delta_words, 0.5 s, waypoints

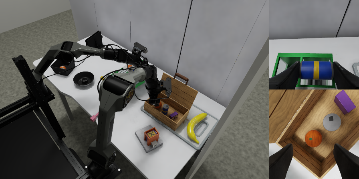R 121 736 634, 32 94 14, -8 17 -98, 69. L 54 686 864, 56 64 52, 68 0 -74, 57. Camera 836, 0 73 69, 100 0 0

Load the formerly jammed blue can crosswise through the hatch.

R right 0 tipaway 0 open 1 L right 1 down 8 tipaway 0 close 6
